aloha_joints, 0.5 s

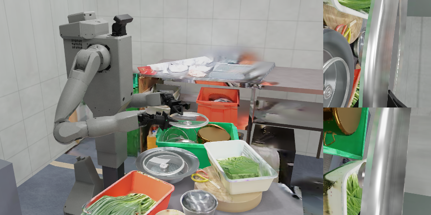R joints 7 -41 25 122 57 0 19, 490 -84 295, 75 61 -26, 21 16 96, 14. L joints -13 11 -10 -120 107 32 -31, 487 27 299, 65 -72 -24, 15 -19 97, 16. Torso joints -151. Base. Camera 969 -1719 1010, -31 89 -34, 94 33 0
[-0.227, 0.188, -0.183, -2.099, 1.868, 0.567, -0.544, 0.18, 0.128, -0.721, 0.442, 2.135, 0.999, -0.001, 0.327, 0.15, -0.151, 0.000, 0.000, 0.000]

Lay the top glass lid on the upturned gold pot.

[-0.225, 0.178, -0.179, -2.108, 1.879, 0.570, -0.525, 0.00, 0.127, -0.723, 0.437, 2.140, 0.992, 0.010, 0.328, 0.00, -0.151, 0.000, 0.000, 0.000]
